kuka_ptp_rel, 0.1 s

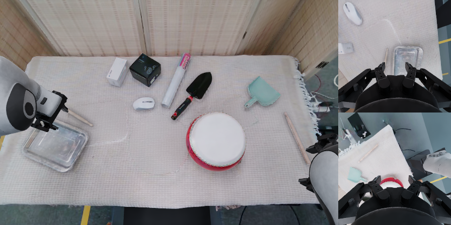R joints -17 -40 -10 -153 -6 113 50, 296 -404 306, 0 1 -100, -89 46 1, 85. L joints 1 1 13 -134 1 135 78, 494 371 189, 0 1 -100, -94 34 1, 62. Camera 231 -34 869, 38 1 -93, -1 -100 -1

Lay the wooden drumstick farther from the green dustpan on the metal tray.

R: PTP_REL {A1 0.00, A2 0.02, A3 0.04, A4 -0.01, A5 -0.01, A6 0.02, A7 0.08}
L: PTP_REL {A1 0.64, A2 2.49, A3 -0.10, A4 2.07, A5 -1.26, A6 0.46, A7 2.85}
L: GRIP(62.0)
